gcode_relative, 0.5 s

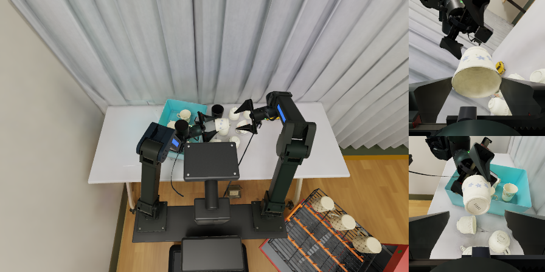R 388 -131 254, 1 87 -49, 100 2 5, 83. L 388 -43 217, 33 -94 -3, -49 -15 -86, 66. Camera -84 23 993, 47 0 -88, 0 -100 0

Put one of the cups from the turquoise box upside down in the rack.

T1 G91 G1 X-0.4 Y0.0 Z0.1 A0.0 B0.0 C0.2 S84.4
T2 G91 G1 X-0.2 Y0.4 Z0.1 A0.0 B0.0 C0.0 S24.6
